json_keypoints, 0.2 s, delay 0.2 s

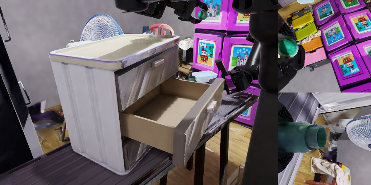R 377 -30 44, 81 47 -35, 51 -86 1, 53. L 369 -71 411, -3 -95 -32, -39 -28 88, 38. Camera -162 733 457, 72 -57 -40, -64 -77 -7
{"right": {"points": [279.6, -87.0, 86.3, 358.0, 1.4, 44.3, 395.1, -61.4, 44.6]}, "left": {"points": [372.7, 42.4, 449.0, 358.3, -79.6, 436.8, 380.7, -63.3, 385.6]}}

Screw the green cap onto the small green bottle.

{"right": {"points": [285.4, -92.5, 111.8, 366.0, -9.8, 67.8, 397.3, -59.8, 70.7]}, "left": {"points": [373.5, 42.5, 442.9, 366.2, -75.6, 412.1, 384.9, -57.1, 372.9]}}
